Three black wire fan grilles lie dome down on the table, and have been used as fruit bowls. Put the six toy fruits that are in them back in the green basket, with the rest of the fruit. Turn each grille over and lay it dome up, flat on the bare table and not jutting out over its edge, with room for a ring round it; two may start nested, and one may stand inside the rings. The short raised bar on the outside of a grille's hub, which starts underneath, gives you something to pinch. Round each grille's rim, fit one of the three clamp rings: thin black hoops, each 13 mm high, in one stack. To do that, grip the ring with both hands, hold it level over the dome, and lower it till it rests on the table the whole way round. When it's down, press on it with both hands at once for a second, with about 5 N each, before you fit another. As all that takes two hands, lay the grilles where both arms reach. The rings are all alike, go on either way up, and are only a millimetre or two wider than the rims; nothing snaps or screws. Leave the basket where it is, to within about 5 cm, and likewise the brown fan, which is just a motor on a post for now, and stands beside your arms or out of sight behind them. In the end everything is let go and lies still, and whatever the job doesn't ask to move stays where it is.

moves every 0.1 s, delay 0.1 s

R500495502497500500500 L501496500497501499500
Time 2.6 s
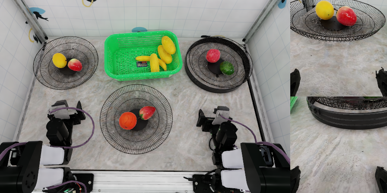C565 R577706326501541591600508495093 L416699331485530594598495517092

R501490503494501499500 L502492500494502499500
R502480513491502499500 L506485501491503498500
R503478520487502499500 L509485503488505497500
R506483532479503498500 L516493501481506497500
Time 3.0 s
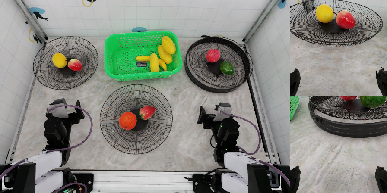C565 R577698331501542591600508495093 L417692332486531594599494516092

R509487539473503497500 L522501497476507496500
R512486552472504497500 L533501494472508496500
R514489558471503496500 L540497491470508496500
R516495559471503496500 L549495487468508497500
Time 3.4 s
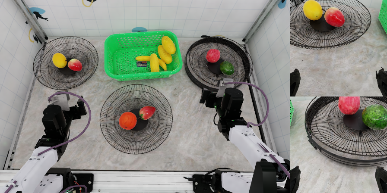C565 R578687352503559581599506492093 L426688333497550586600494507092

R518496559472502496500 L552494483466507499500
R519500555473502496500 L557500477461507501500
R518503551474501497500 L559505471457507503500
R516511542475499498500 L562508463454506505500
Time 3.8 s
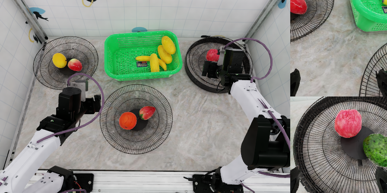C565 R582682378504574568599503490093 L449682332510574566599492493092

R516517536475498498500 L562509457453506507500
R513525524476498500500 L558511450452505510500
R510530516477497501500 L553512445452504512500
R506527498481497502500 L538511447458502513500
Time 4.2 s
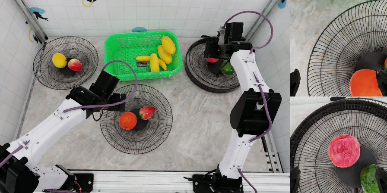C565 R587685395505583555600500490093 L474683325509595530599495485092

R503520489485497501500 L524509451464501513500
R501512484489498501500 L504504460474499510500
R501505491494499501500 L494500471483498508500
R502504495496499501500 L490498478489498506500
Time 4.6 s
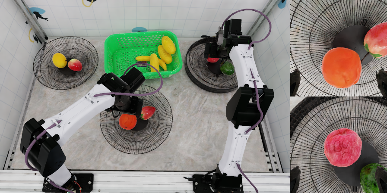C565 R587688393504588547600500491093 L482686317502600506599499484092

R502505496497499501500 L493498484492498504500
R502505498 L496497487494499503500
R502504499 L497497489494499503500
R501503500 L497498491495500503500
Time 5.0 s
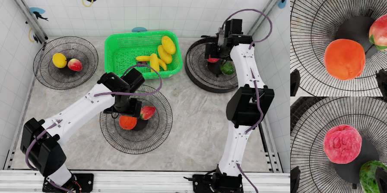C565 R588689392503589545600501492093 L481685315501600503599500485092

L497500492496500502500
L497502494497500502500
R500498501 L498502496
R500498501 L499502499
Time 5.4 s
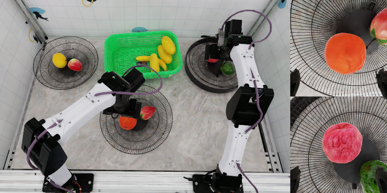C565 R587690392502590544600501492093 L480685313499600500599501485092

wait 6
R504498506502501499500 L502498499500508500500
R508497512504501499500 L504497498500517500500
R508507517503501499500 L507497496500527500500
R508520518 L509496495501534500500
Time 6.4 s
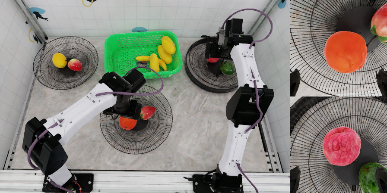C565 R589688394503588547600501492093 L481685312498600499597501476092

R505532518 L508505497501529499500
R503536518 L505514499501522499500
R503530519 L502523501501514499500
R503523520503500499500 L502531502501509499500
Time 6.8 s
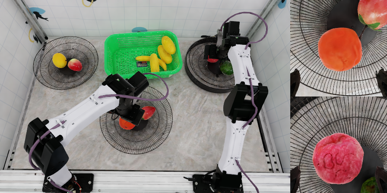C565 R590700398503590544600501491093 L482688310497600498590501455092

R502512515504500499500 L504532504502506498500
R502504511504500499500 L507532506503504497500
R502499508503500499500 L507531507503504497500
R502500506 L507531507503504497500
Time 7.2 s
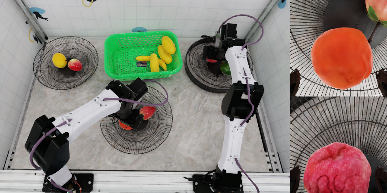C565 R590703400503589545600501491093 L481697310496600497589502454092

R501501505 L507521507503504497500
R501503503 L507513506503503497500
R501504503501500499460 L507505506503503497500
R501504502501500499460 L505504504503503497500
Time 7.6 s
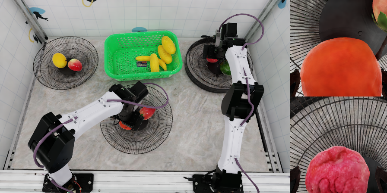C565 R590702401503589546600501491073 L482702311497600498588502453092

R501503501500500499460 L504504502502503498500
R500504500499500500460 L503504502502503498500
R500505498499500500460 L502502501502503499500
R500503498499500500460 L502501501
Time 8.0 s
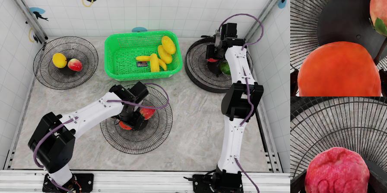C565 R590702402503588548600501492061 L483703311498600499588501452092

R500503498499500500460
R500503497 L500498501
R500503497 L499498501
R500503497 L498498501500500500460
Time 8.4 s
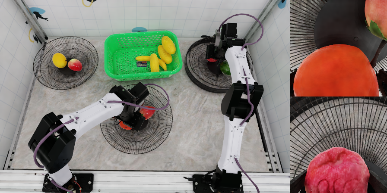C565 R590702403503588548600501492061 L483703311499600499587501450092

R500502497 L498499501500499500460
R500503497 L499499501500499500460
R500502497 L499499500500499500460
R500502497 L499499500500499500460
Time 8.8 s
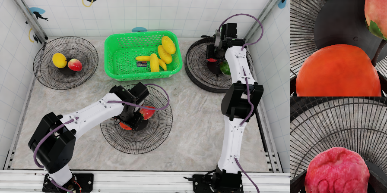C565 R590702403503588548600501492061 L483703311499600499587501450074

R500502497 L499499500500499500460
R500502497 L499499500
R500502497
R500502497
R500502497
R500502497
R500502497
R500501497
R500501497
R500501498
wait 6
R499488494 L499486500
R499476489 L499474500
R499462484 L500460500
R498449481 L502449502
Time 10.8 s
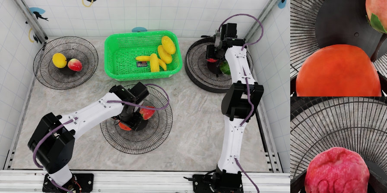C565 R590702400503589545600501492061 L483700311498600499587501450074

R497439485504499500490 L501450501
R496430491509497501490 L498455498
R490422498515495501490 L496471496
R485421501517492503490 L496484496
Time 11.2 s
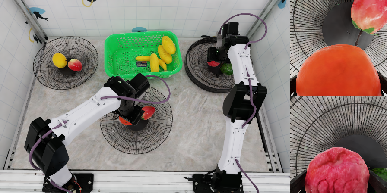C565 R589696392502593538600501493061 L484686312500600501587500450074

R477426502518490504490 L496492497
R470433505519488505490 L498493499
R457436504520485507490 L500493500
R446433508524482508490 L501493501
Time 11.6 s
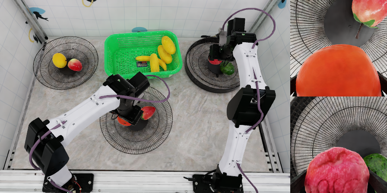C565 R585687387495592540600505500061 L483686310498600499587501450074

R426428512528478510490 L501494502
R413425513531475511490 L501496502
R405427515532474511490 L500498501
R404430514531474511490
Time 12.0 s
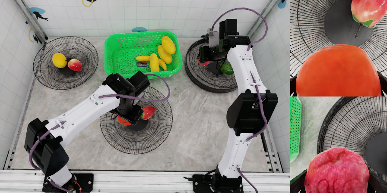C565 R564680383479587545597513521061 L483684311499600499587501450074

R405435514531476511490
R406439512530477511490
R406441511529480510490
R405440511529481510490
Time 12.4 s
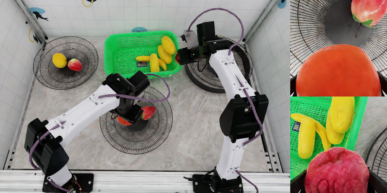C565 R537678381464580547589515543061 L483684311499600499587501450074

R405444511528484509490
R406451511526486509490
R409465515524490507490
R412479521523494505490
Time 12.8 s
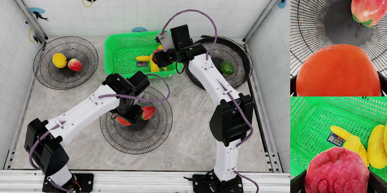C565 R510674378453574549579511560061 L483684311499600499587501450074

R427494531520499504490
R442501536518502505490
R459500542517504507490
R467496543517504509490
